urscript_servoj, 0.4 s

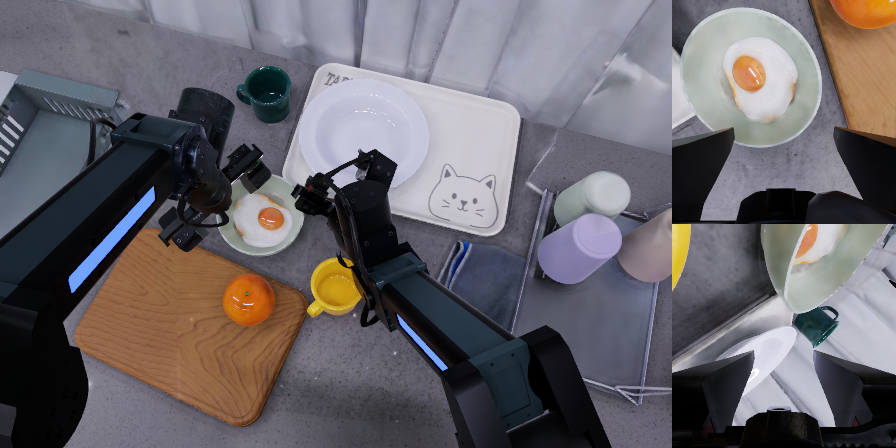R joints 28 145 92 22 -2 51, 546 65 87, 71 43 -56, 6 75 66, 56. L joints -5 136 105 -48 0 -56, 489 200 109, 15 -1 -99, -76 63 -13, 80. Camera 232 15 778, 35 3 -93, 12 -99 1
servoj([0.4826, 2.5384, 1.6002, 0.3842, -0.0294, 0.8986]) # right
rq_move(87) # right
servoj([-0.0938, 2.3744, 1.8339, -0.8401, 0.0070, -0.9808]) # left
rq_move(12) # left

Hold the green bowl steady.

servoj([0.5019, 2.5568, 1.6238, 0.3882, -0.0737, 0.6319]) # right
rq_move(89) # right
servoj([-0.0359, 2.4754, 2.0268, -1.0274, 0.0794, -1.1070]) # left
rq_move(10) # left
